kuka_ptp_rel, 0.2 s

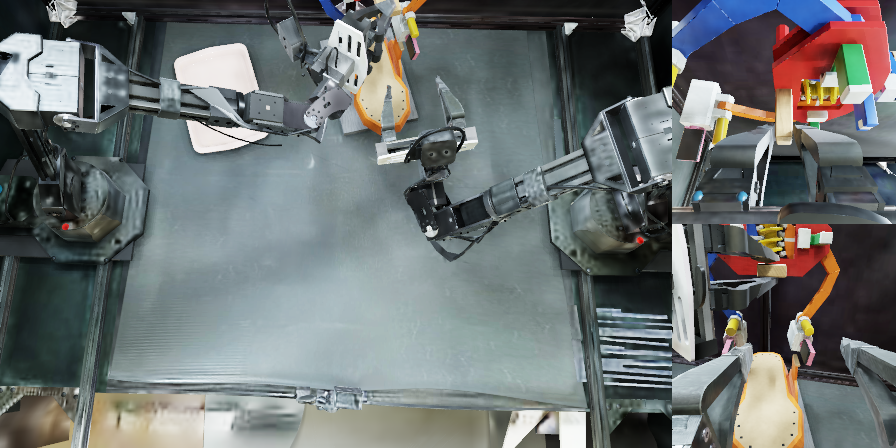R joints 10 17 33 -96 99 136, 149 -96 214, 96 18 19, 17 -98 8, 69. L joints 8 16 11 110 57 145, 246 -51 267, 87 -50 0, 1 0 100, 14. Camera -284 22 937, 28 0 -96, 2 -100 1

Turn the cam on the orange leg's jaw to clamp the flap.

R: PTP_REL {A1 -0.08, A2 1.27, A3 0.31, A4 -1.19, A5 0.70, A6 1.53}
R: GRIP(69.4)
L: GRIP(0.0)
